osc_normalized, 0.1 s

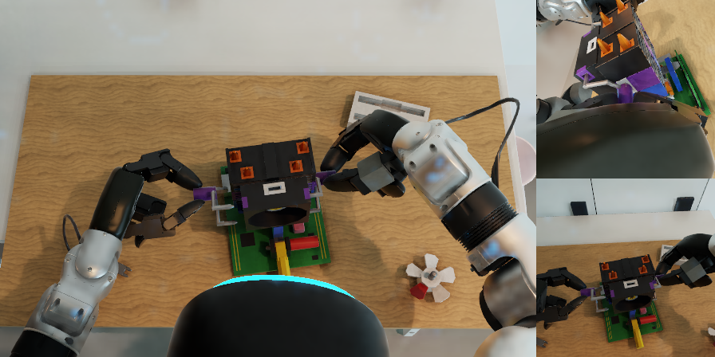R 315 -40 108, -37 81 -45, 86 12 -50, 13, tips -30 75 133, -27 95 125, -56 40 57. L 281 115 109, 24 -94 -25, 97 24 0, 13, tips 0 73 129, 3 93 132, 43 42 57. Camera 0 0 859, 38 4 -92, 9 -100 -1

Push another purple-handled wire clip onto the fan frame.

[0.000, 0.000, 0.000, 0.000, 0.000, 0.000, 1.00, 0.000, 0.000, 0.000, 0.000, 0.000, 0.000, 0.000, 0.000, 0.000, -0.002, 0.005, -0.004, -0.007, 0.009, 0.005, 1.00, 0.000, 0.000, 0.000, 0.000, 0.000, 0.000, 0.000, 0.000, 0.000]
